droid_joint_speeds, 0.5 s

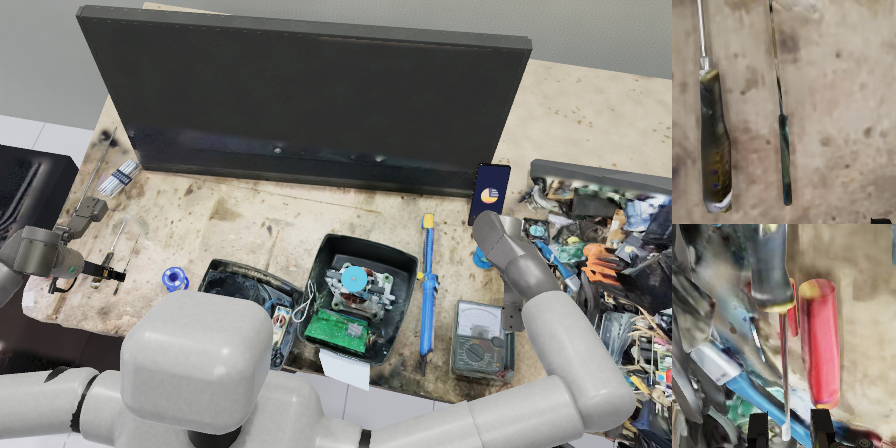R joints 119 61 -138 -90 -45 -50 57, 459 -501 104, 21 -48 -85, 12 88 -47, 21. L joints -92 107 94 -128 -135 63 48, 290 392 95, 29 -2 -96, -3 -100 1, 72. Camera -110 -185 1237, 47 10 -88, 20 -98 0

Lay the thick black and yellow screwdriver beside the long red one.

[-0.22, 0.01, 0.23, 0.13, -0.03, -0.08, 0.03, 0.76, 0.00, 0.00, 0.00, 0.00, 0.00, 0.00, 0.00, 0.00]
